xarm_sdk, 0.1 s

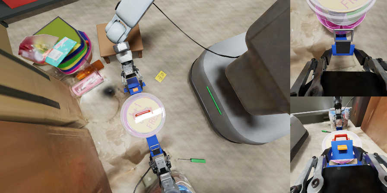R 391 -201 229, 6 87 -49, 100 -7 -1, 64. L 414 136 126, -4 -55 -84, -100 7 1, 64. Camera 418 -16 937, -8 -19 -98, -92 39 0
right.set_servo_cartesian([391.3, -201.1, 228.9, -179.0, -60.9, 84.9])
right.set_gripper_position(537)
left.set_servo_cartesian([413.7, 135.6, 125.7, 179.4, -33.2, -93.5])
left.set_gripper_position(536)

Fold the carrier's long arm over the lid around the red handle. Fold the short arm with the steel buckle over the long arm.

right.set_servo_cartesian([392.5, -174.6, 240.4, -180.3, -57.3, 86.1])
right.set_gripper_position(452)
left.set_servo_cartesian([413.7, 122.2, 136.8, 179.9, -31.4, -94.4])
left.set_gripper_position(447)
